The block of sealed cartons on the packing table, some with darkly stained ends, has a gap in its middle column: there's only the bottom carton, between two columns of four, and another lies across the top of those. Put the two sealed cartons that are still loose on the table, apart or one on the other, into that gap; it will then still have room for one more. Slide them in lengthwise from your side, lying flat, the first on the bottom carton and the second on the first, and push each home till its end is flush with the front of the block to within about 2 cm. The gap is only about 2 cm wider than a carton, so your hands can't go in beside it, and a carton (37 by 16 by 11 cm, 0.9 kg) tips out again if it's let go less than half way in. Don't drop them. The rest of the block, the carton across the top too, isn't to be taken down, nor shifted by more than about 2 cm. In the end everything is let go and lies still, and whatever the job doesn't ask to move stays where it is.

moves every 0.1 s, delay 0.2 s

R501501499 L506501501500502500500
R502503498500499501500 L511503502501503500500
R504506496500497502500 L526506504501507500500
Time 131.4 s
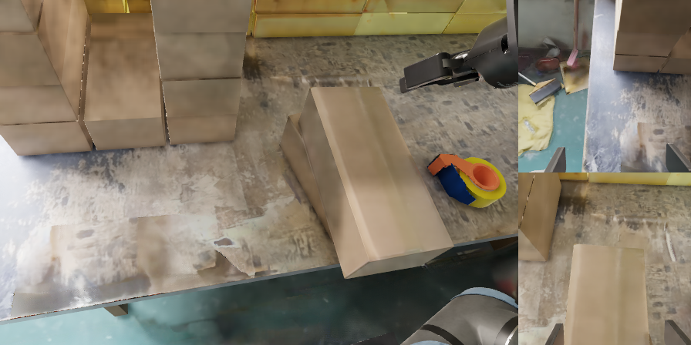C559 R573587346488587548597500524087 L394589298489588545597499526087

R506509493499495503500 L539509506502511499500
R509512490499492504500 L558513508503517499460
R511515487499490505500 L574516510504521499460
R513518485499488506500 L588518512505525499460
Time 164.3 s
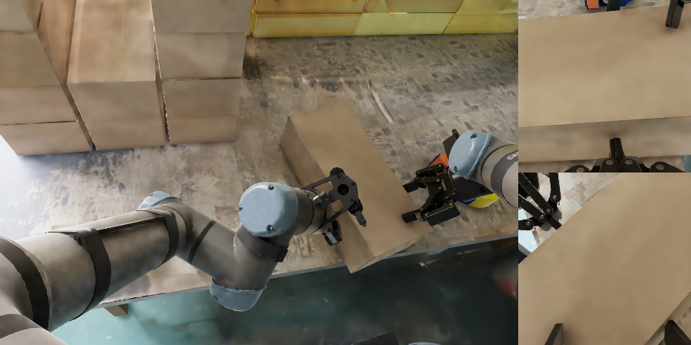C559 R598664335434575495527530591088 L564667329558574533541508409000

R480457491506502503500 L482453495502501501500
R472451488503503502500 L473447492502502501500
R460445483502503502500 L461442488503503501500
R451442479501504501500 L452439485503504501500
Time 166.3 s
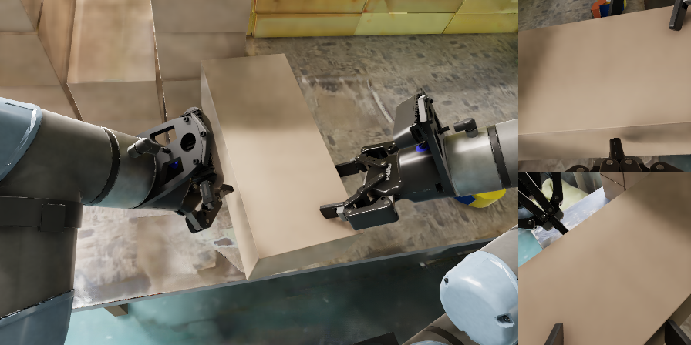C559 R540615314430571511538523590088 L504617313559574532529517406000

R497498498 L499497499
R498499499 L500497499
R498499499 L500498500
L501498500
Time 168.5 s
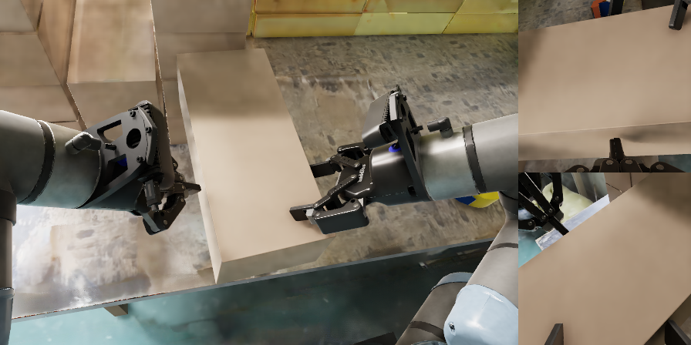C559 R527611310430570513539523589088 L491612310560574531527518405000

R452484487500502502500 L455485491502502500500
R453485488500502502500 L456486491502502500500
R452486488500502502500 L455487492502502500500
R452487488501502502500 L455487492502502500500
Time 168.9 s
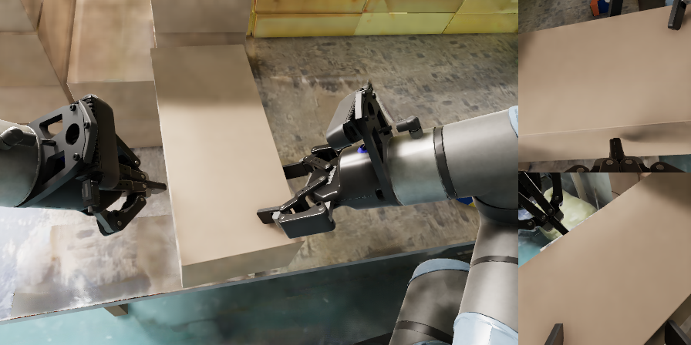C559 R515608307429569514541523588088 L480609307560574531525520405000

R451488489501502502500 L454488493502502500500
R451489489501502502500 L454488493503502500500
R450489490500502502500 L452489494502502500500
R449490490500503502500 L451490494502503500500
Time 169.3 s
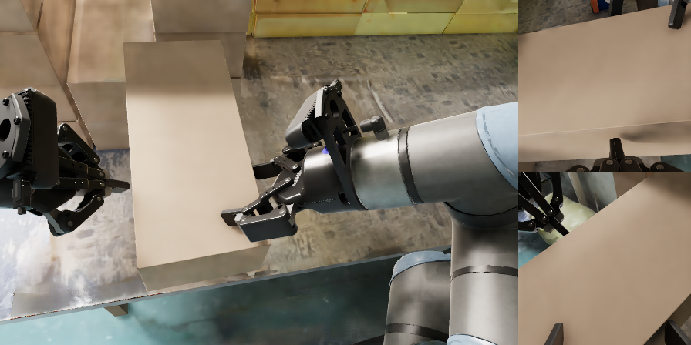C559 R504605305429569516542523588088 L469606306560574531523521405000

R448491491500503502500 L451491495502503500500
R448491491500503502500 L451492496502503500500
R449493493501502502500 L451494497502503500500
R450493494501502502500 L452495497502502500500
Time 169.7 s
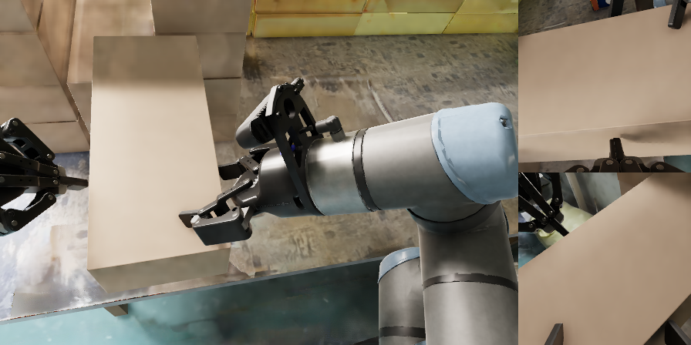C559 R492603303429568518544523587088 L457604304561573531521523405000

R454495495501502502500 L456496498502502500500
R457496496 L459496499
R466497496 L468497500502502500500
R474497497500501502500 L475498500
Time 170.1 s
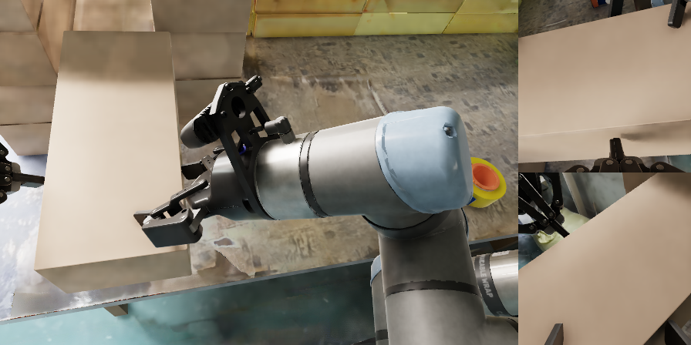C559 R480602302428567520546523586088 L446602304561573531519524405000

R483498498 L484499500
R489498498 L491499500
R494498498 L495499500
R497498499 L498499500
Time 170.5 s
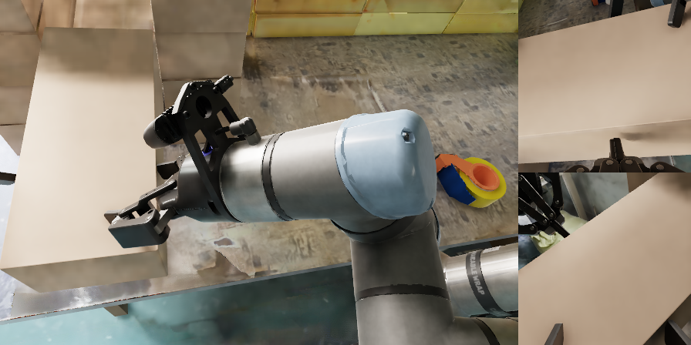C559 R474601301428566521546523585088 L439602304562572531518525405000

R498498499
R499499499
hold
hold
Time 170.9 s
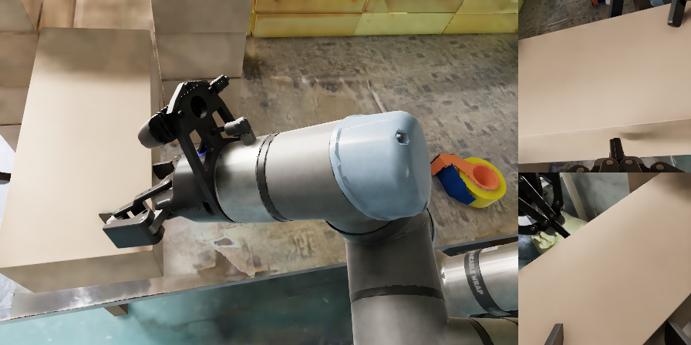C559 R473601301428566521546524585088 L438602304562572531517525405000

R499500500 L501501501
R499501502 L501501502
R498502507501499500500 L499502506501499501500
R497503512 L499503511502499500500
R495503521 L497504520504498501500
R493503529502499499500 L496504528505498501500
R492503539 L494504538506499501500
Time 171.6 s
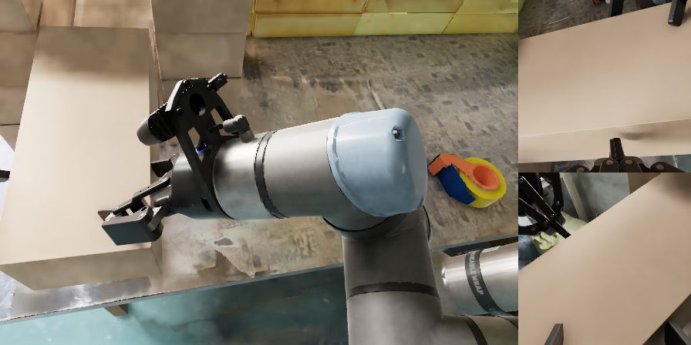C559 R472601302427565521546524586088 L437602305561573532518526405000

R491504547 L493504547507499501500
R490504554 L492504554507500501500
R489504560 L492504560508500501500
R488504563 L492503563509500502500
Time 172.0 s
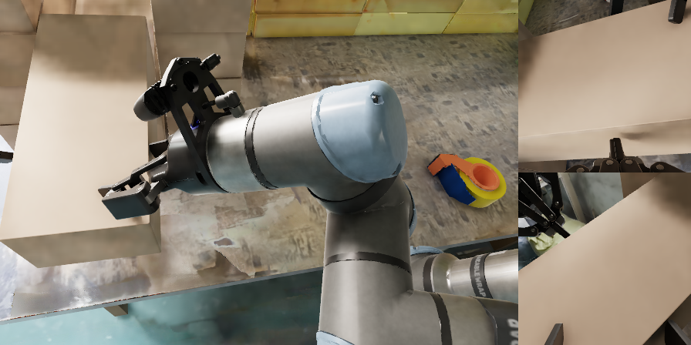C559 R470602311428566521546522586088 L435603313560572536519531407000

R488504565 L492503565509500502500
R488503566 L492503566509500502500
R488503566 L492503567509500502500
R488503565 L492503567509500502500
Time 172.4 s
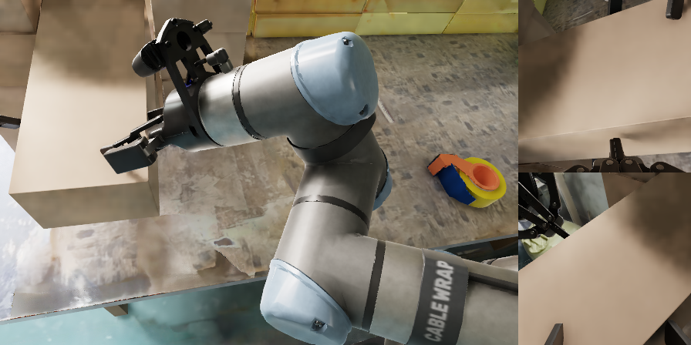C559 R467603326428566522546522586088 L432604328558570541518538409000

R488503564 L492502566509500502500
R489504561 L493503562508500502500
R489504557 L494503558508500501500
R491506548 L496504550507500501500
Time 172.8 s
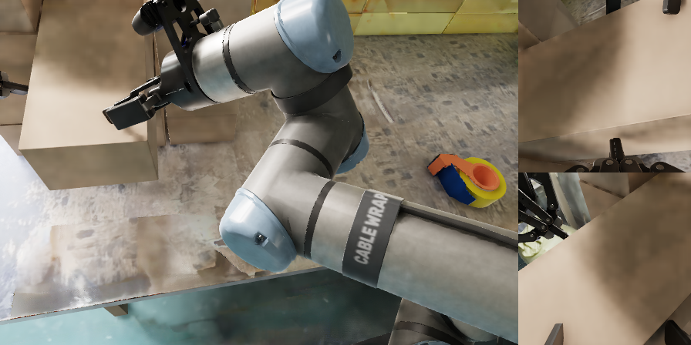C559 R464604342428566522546522586088 L429605344557568546517545412000

R492507541 L497506542505500500500
R494508530 L499507532504500500500
R496509522 L500508524
R497507514 L502507516
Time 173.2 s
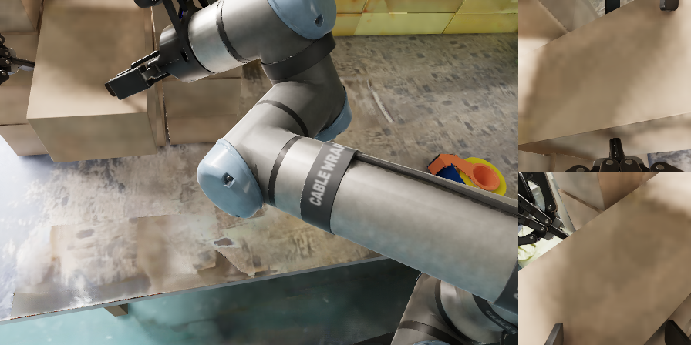C559 R462605354428566522546522586088 L427606357556566550517550415000

R498506509 L503506511
R498504505 L503503506
R499502502 L503501504
L504500502
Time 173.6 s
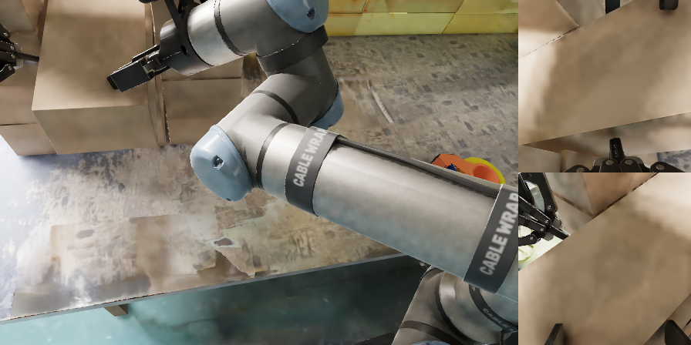C559 R461608358428566522546522586088 L426608361555566551517551416000

L504499501
L504499501
L504499501
L504499501
L504499501
L504499501
L504499501
L504499501
L504499501
L504499501
L503499500
R501500499 L502499500
R504497500 L499499499
R507495500 L495499498
R512488500 L491501490499496498500
R517482500 L487502483499492497500
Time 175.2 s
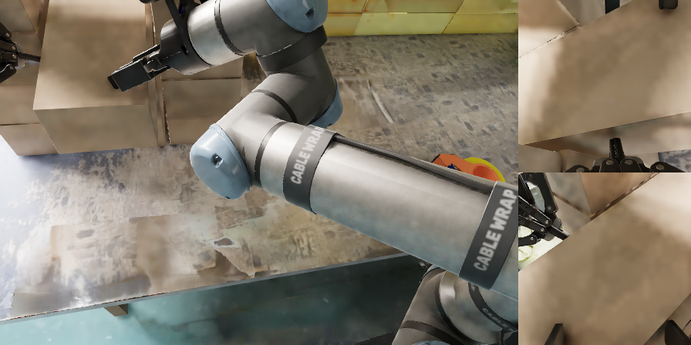C559 R462608359428566522546522586088 L426609362556566551517551416000

R522475498 L488509467497483494500
R525470495499500500500 L490514454495475491500
R531470492 L496521443494466488500
R535471489 L502526435493460486500
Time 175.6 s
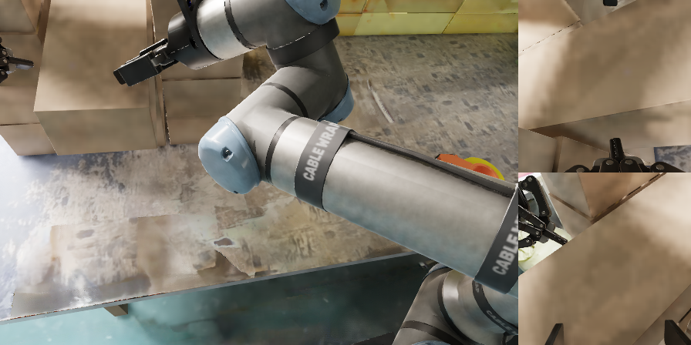C559 R465604359428566521545522586088 L423609358554565554524550417000

R540476487 L510532435493456484500
R544481485 L517536436492454483500
R547489483 L524539443492454483500
R549494482 L529541449492454483500
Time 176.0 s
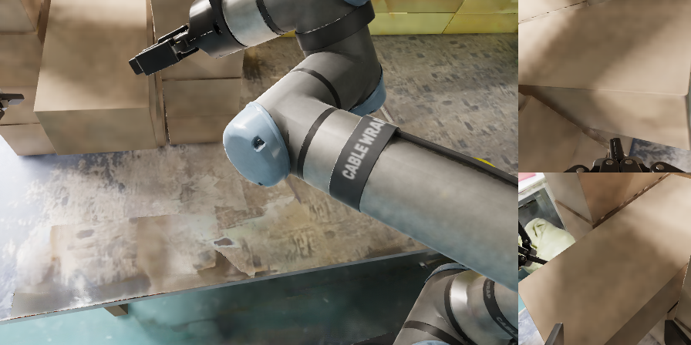C559 R472597357427565521545522586088 L423615343542563565554541426000

R549498482 L534540458493455484500
R549501482 L538539465493457484500
R548503483 L541536474494458485500
R548505483 L544533481494459485500
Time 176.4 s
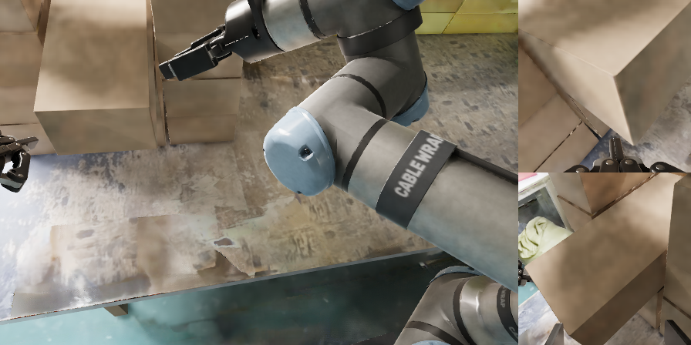C559 R483594353427565521545523586088 L430624331524563574582527450000

R547505483 L547530490495460485500
R546505484 L550527497495460485500
R542503485 L550523503495462486500
R539502486 L549520507496465488500
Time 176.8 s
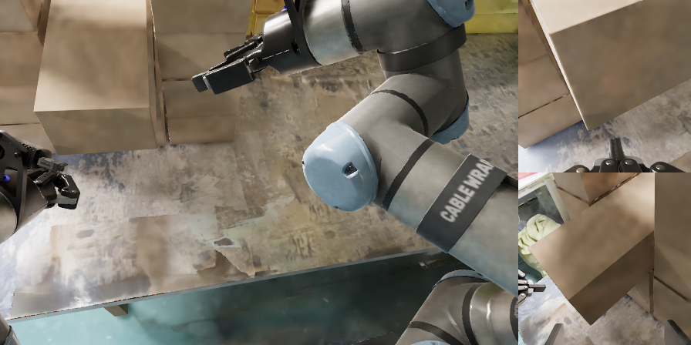C559 R495595349427565521545523586088 L440633326506566575597514480000

R531501489 L540513509497472490500
R524501491 L532509508498478493500
R516501494 L522506506499486495500
R510501496 L513503504500492497500
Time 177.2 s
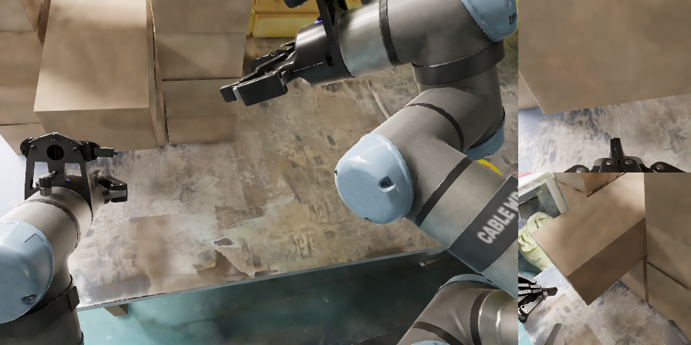C559 R504595346427565521545522586088 L451638327492570571600503509000

R506502497 L508502502500496499500
R504502498 L504501501
R502502499 L502500500
hold
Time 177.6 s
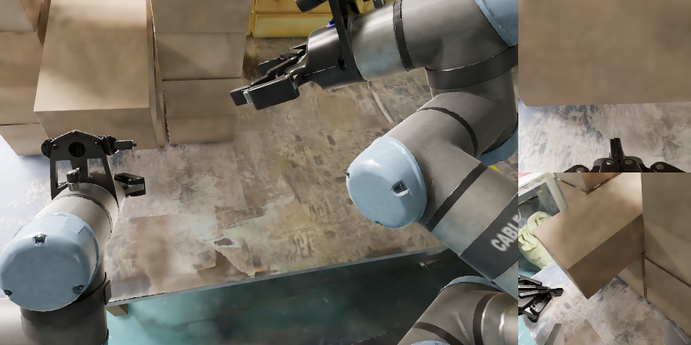C559 R507595345427565521545523586088 L455639329488571570598500517000

hold
hold
hold
hold
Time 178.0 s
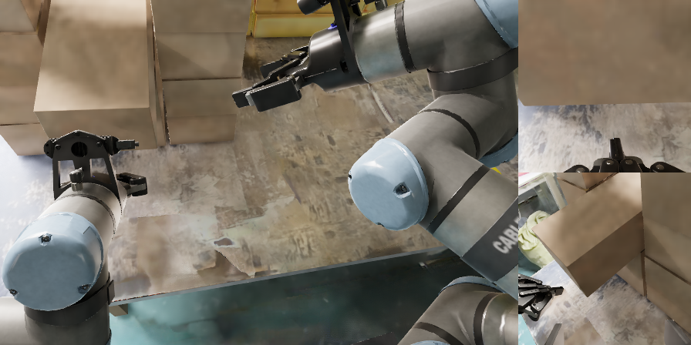C559 R507595344428566521545523586088 L455639329487571570598500518000

L499500503
L498500507
L496499516
L494498523
L493497528
L493497530
L493497533
L493496535
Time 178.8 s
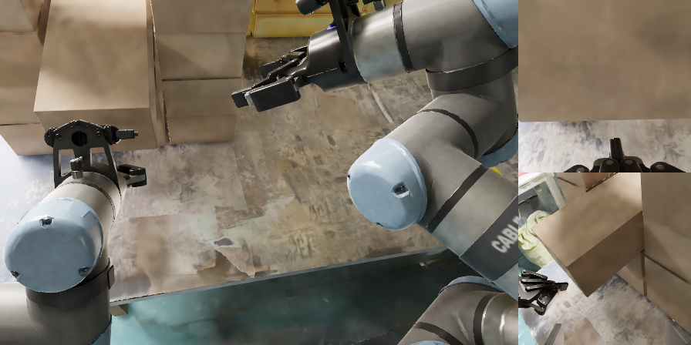C559 R507596344428566521545523586088 L454639332487571570598500518000

L492496541
L492495546
L491494551
L491494554
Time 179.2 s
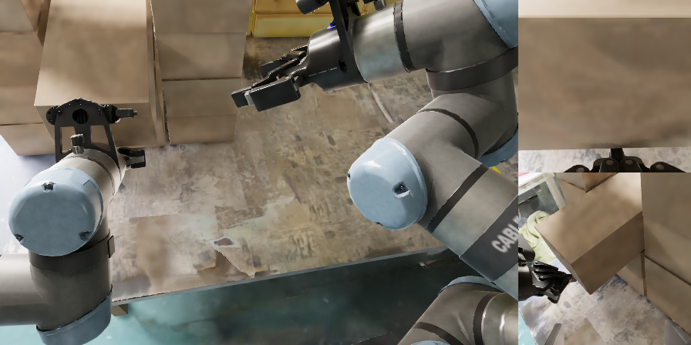C559 R507595344428566521545523586088 L453638342487571569598500518000

L491494553
L491495552
L491496547
L492497543
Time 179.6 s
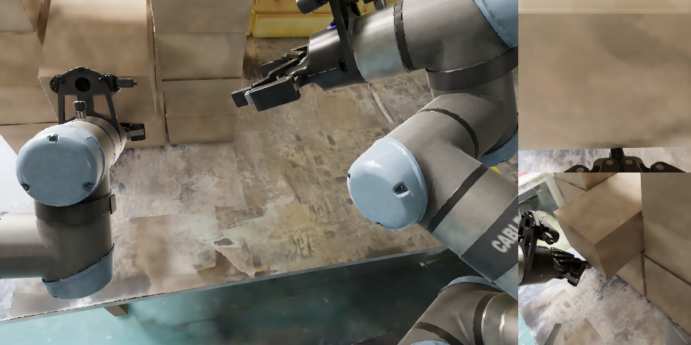C559 R507595344428566521545523586088 L451636354487571570598500518000

L492498538
L493499535
L494500529
L495500524
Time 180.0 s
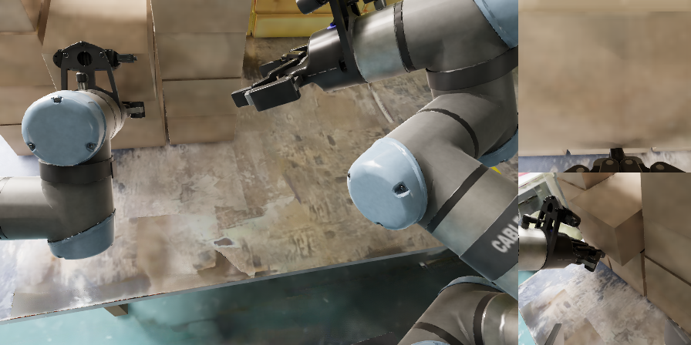C559 R507595344428566521545523586088 L449636365487571570598500518000

L497504515
L498507508
L500509497
L501510489
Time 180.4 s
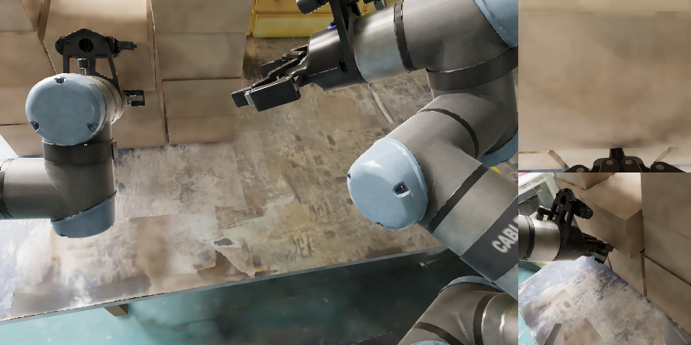C559 R507595344428566521545523586088 L448636370487571569598500518000

L503504481
L504498475
L503484480
L502473486
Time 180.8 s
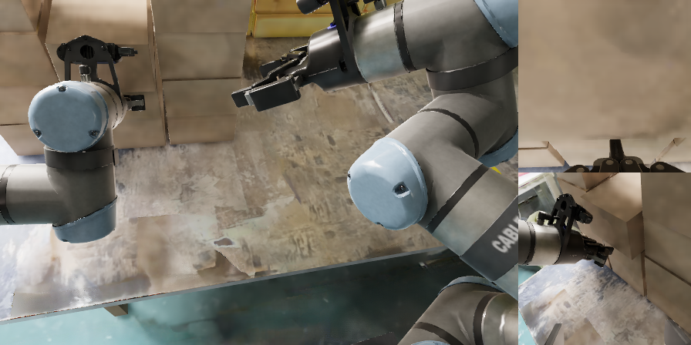C559 R507595344428566521545523586088 L448638369487571570598500518000

L500471498
L498471508
L497477516
L496483521
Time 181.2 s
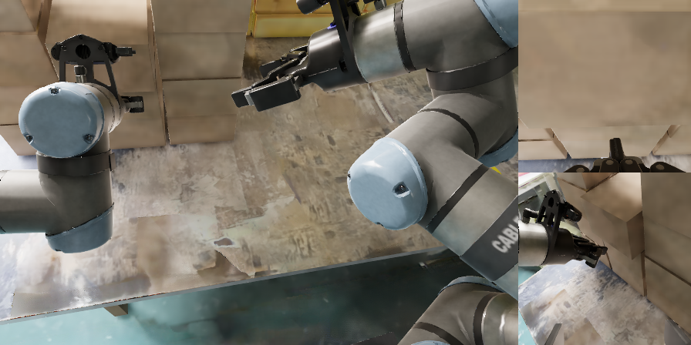C559 R507595344428566521545523586088 L449633365487571570598500518000

L495489523
L495495523
L495497521
L496498517
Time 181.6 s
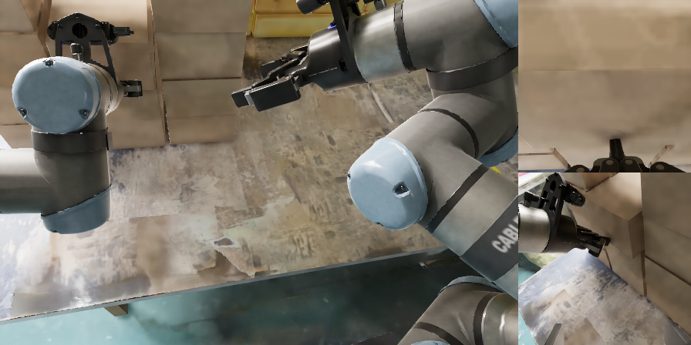C559 R507595344428566521545523586088 L448628369487571570598500518000

L497499512
L498499507
L499500504
L499500502
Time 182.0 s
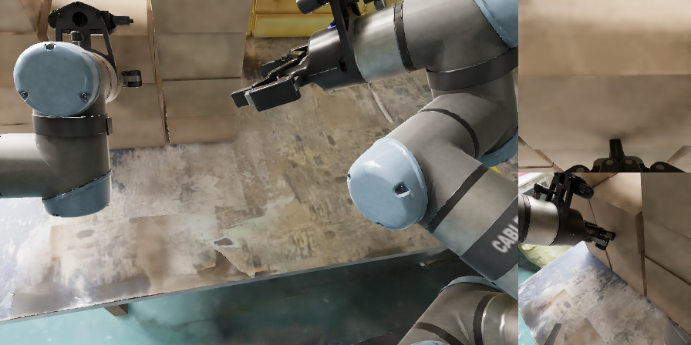C559 R507595344428566521545523586088 L447628374487571570598500518000

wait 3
L500500496
L501500492
L500497479500500500540
L499495468500500500540
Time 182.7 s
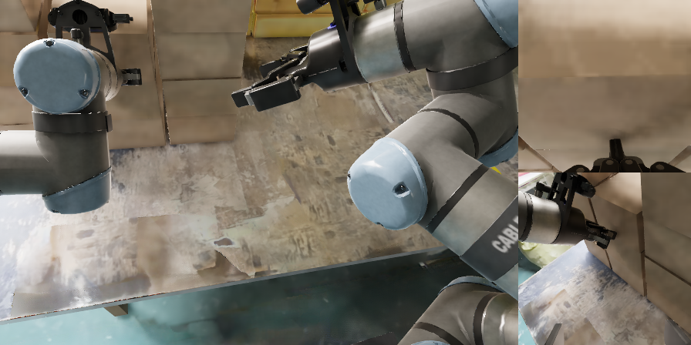C559 R507595344428566521545523586088 L447627374487571570598500518000

L492488453500500500540
L486482442500500500540
L481477438500500500540
L477474437500500500540
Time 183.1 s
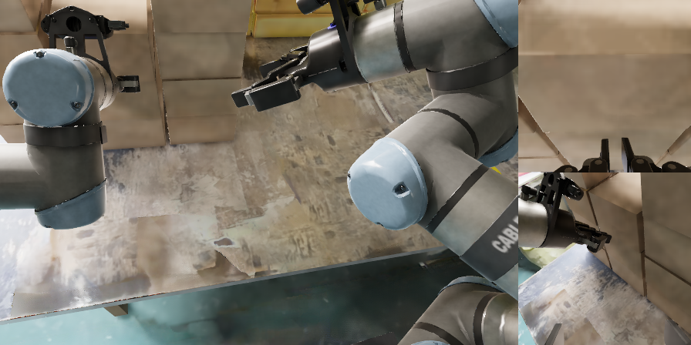C559 R507595344428566521545523586088 L446626368487571570598500518023

L480477447500500500540
L483481457500500500540
L489488471500500500534
L494493482500500500519
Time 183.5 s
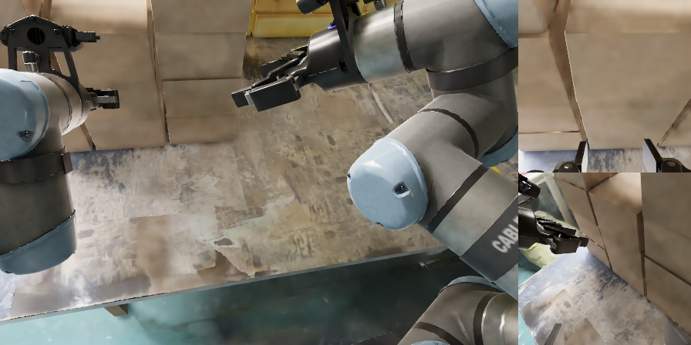C559 R507595344428566521545523586088 L441620353487571570598500518060

L497497490500500500508
L499499494500500500507
L500500497
L500501498
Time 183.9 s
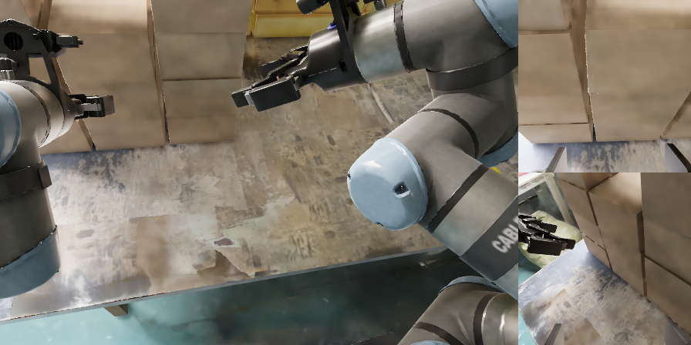C559 R507595344428566521545523586088 L439617348487570570598500518087

hold
hold
hold
hold
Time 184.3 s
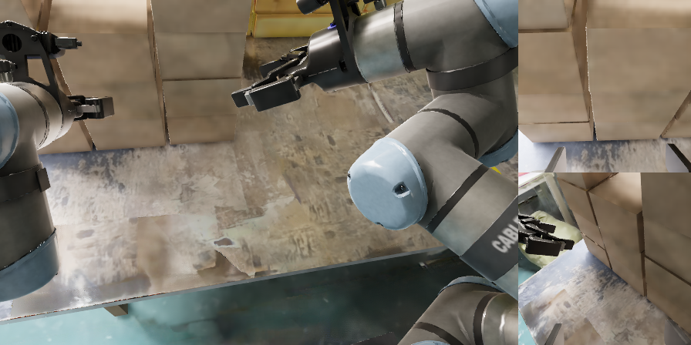C559 R507595344428566521545523586088 L439617348487570570598500518087

hold
hold
hold
hold
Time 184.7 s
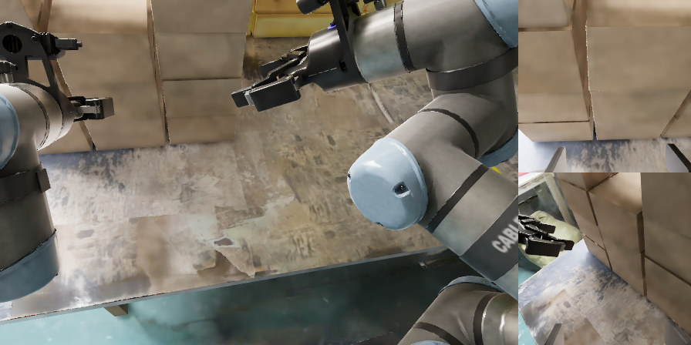C559 R507595344428566521545523586088 L439618347487571570598500518087

hold
hold
hold
hold
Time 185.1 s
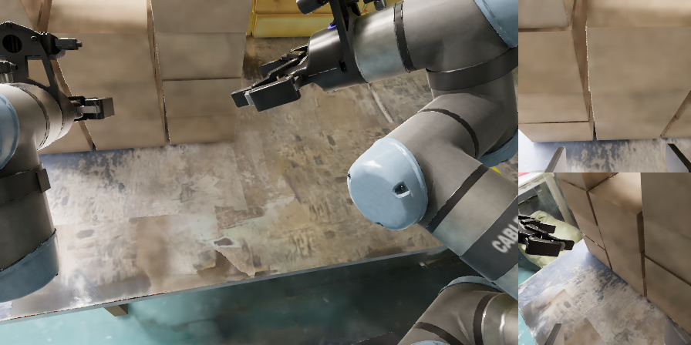C559 R507595344428566521545523586088 L439618347487570570598500518087

hold
hold
hold
hold
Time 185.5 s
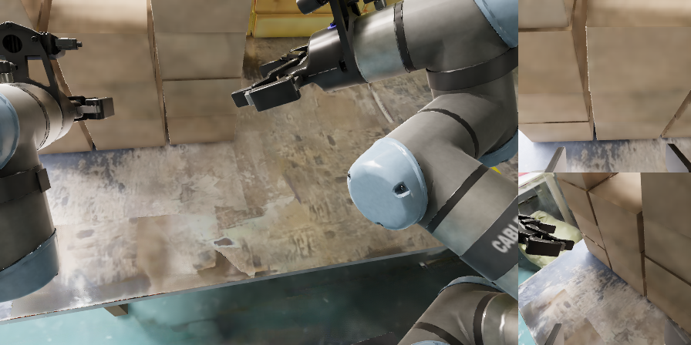C559 R507595344428566521545523586088 L439618348487570570598500518087

done
